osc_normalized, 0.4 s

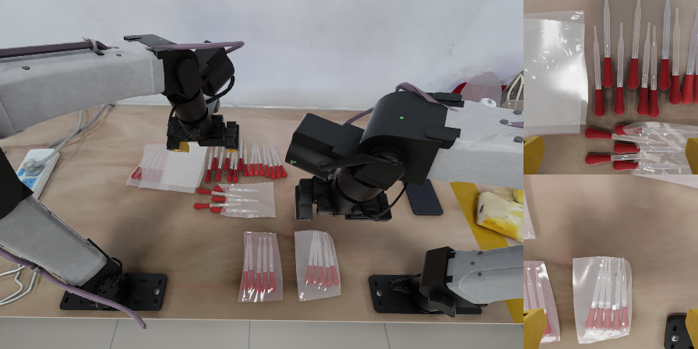R 123 -124 136, 17 -1 -99, -1 -100 1, 93. L 290 136 119, 19 0 -98, 0 -100 0, 93. Camera -79 1 562, 55 2 -83, 1 -100 -2

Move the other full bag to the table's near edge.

[0.002, 0.002, 0.000, 0.000, 0.000, 0.000, -1.00, 0.000, 0.000, 0.000, 0.000, 0.000, 0.000, -0.99]
